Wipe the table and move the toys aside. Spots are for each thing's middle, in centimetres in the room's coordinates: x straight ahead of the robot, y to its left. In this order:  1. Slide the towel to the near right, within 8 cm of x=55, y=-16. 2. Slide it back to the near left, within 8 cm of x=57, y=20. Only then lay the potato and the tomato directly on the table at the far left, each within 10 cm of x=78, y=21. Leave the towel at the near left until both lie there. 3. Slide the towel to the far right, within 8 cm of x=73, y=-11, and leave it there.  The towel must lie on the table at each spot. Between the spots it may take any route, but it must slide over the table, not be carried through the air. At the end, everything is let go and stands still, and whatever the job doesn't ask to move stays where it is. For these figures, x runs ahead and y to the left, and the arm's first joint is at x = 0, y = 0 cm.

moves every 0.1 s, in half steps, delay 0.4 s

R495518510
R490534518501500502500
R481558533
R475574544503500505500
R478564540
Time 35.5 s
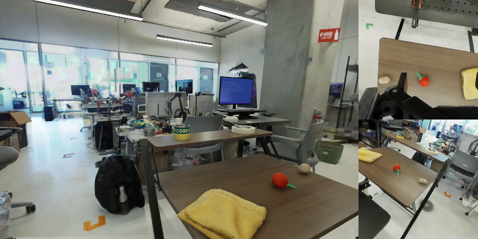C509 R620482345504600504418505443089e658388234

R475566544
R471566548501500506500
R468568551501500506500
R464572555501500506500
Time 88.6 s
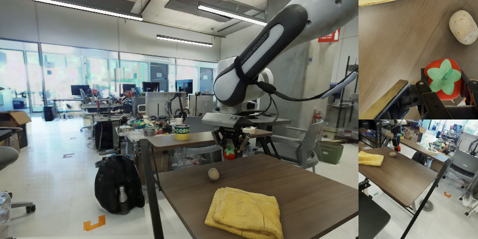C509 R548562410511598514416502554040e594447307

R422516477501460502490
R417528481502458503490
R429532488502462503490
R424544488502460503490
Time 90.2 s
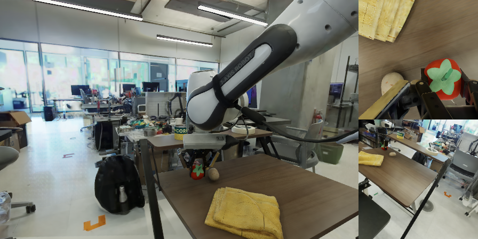C509 R517575397500599516401502490040e589461305

R486524508500494504490
R487524506500494504490
R488522503500494504490
R488518503500494504490
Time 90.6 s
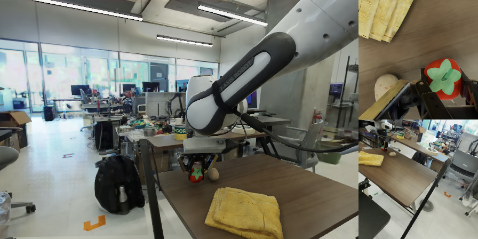C509 R516578397500599517401502487040e589464306

R488514503500496504533
R489510505502496503533
R489510505502496503533
R489510505502496503525
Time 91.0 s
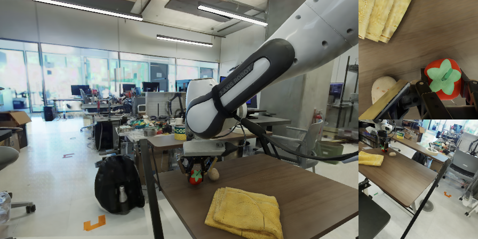C509 R516580398499599516401502487040e589467306

R490510504502496503515
R492508503501496502506
R497504502
hold
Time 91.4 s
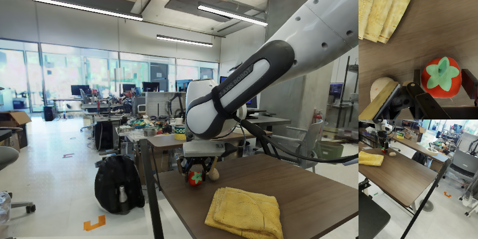C509 R515580398499599517401501487067e589468306

hold
hold
hold
hold
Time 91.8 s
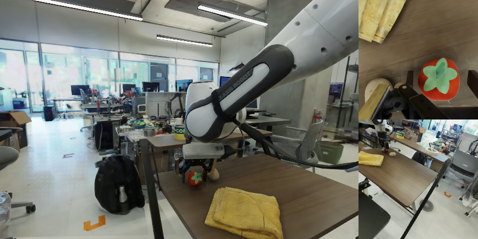C509 R514581398498598517401500485073e589469306

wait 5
R502472499
R502444499
R503416498
R506396494
R520414476495492496516
R535440457491482494516
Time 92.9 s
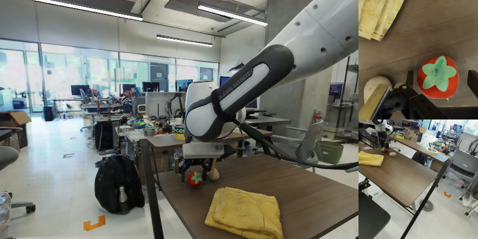C509 R514580399497598518401500485073e589467306

R552466432490468492513
R565480419488460491500
R576486410489454493500
R582486404489452493500
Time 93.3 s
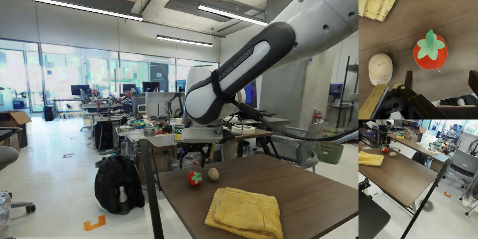C509 R513568400496598519402499481085e590459306

R573482420491464494500
R573482417492464495500
R576484413492462495500
R564486425493468497500
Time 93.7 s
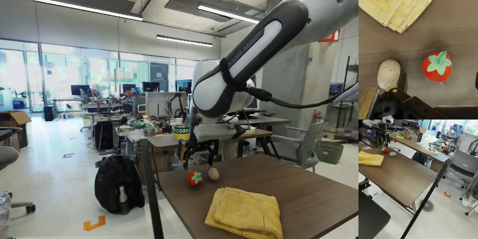C509 R519567392496599513408502461089e592448305

R570490423492466495500
R575492420492462495500
R565492434495468496500
R565496434493468497500
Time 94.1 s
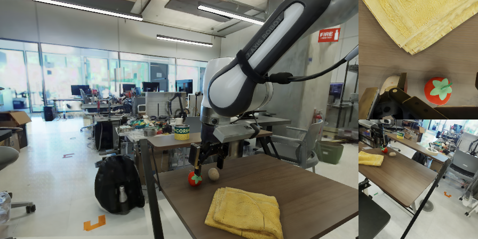C509 R527567382497600509417502444089e596438304

R561498439496470498500
R558498443496470498500
R546496457497480499500
R542496462496480498500
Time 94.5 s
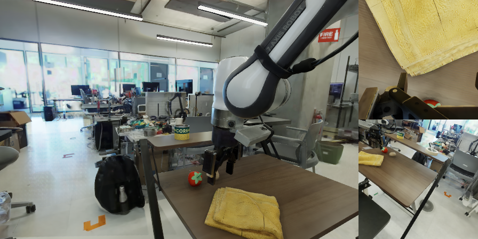C509 R534569374498600506429502430089e599431304

R537496468496478498500
R534498472496478498500
R534498474497480499500
R531496478497484499500
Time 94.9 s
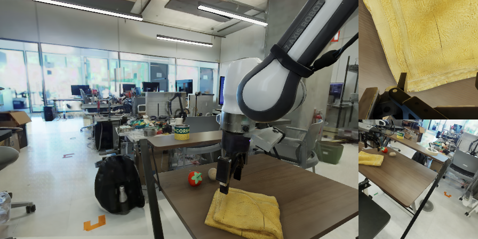C509 R539570367499600503439502421089e602428304

R528496480497486499500
R526498481497486499500
R526500481499486498500
R525498484499490498500
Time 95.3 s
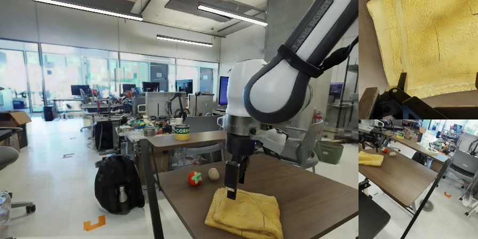C509 R542572364500600501448501414089e603427304

R520496487
R518492491
R516490495
R516490495
